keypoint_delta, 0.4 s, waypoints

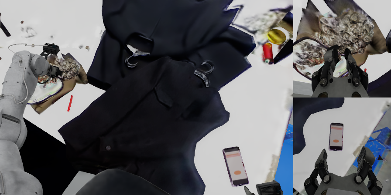R 430 898 -15, -4 64 77, 97 -15 18, 99. L -450 987 513, 7 95 31, 97 0 -23, 17. Camera 1012, 0 93 36, 100 0 0

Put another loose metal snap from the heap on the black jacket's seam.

R500500500495500499504499501 L508463493484501502517501494
